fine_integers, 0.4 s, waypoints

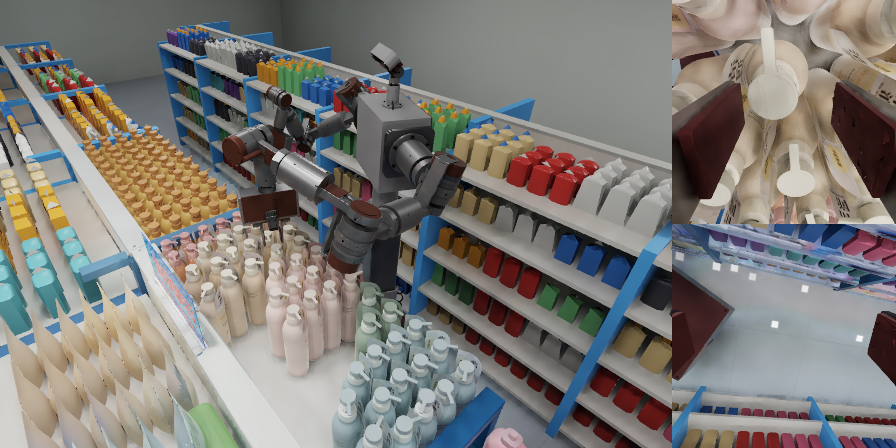R 404 -427 99, 29 3 -96, 60 -79 16, 84. L 467 374 256, 0 0 -100, 100 8 0, 42. Base. Camera 506 1305 932, -19 -80 -56, -97 23 0
40449,-42679,9922,28721,9971,4403,8400,46665,37393,25628,-21304,-23050,32,4206,0,0,0

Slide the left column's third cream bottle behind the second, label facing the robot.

40453,-42672,9920,28719,9955,4394,8400,51983,41144,26600,-12091,-28927,20,4173,-7,5,1
